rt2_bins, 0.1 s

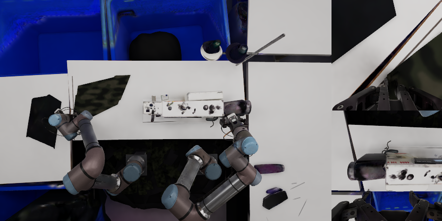R 374 -337 409, 45 3 -89, -1 100 3, 87. L 364 746 17, 0 0 -100, 70 -72 0, 16. Camera 400 56 1696, 1 -1 -100, -1 -100 1

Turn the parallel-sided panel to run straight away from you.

0 128 128 128 128 128 128 1 116 116 129 128 128 143 255
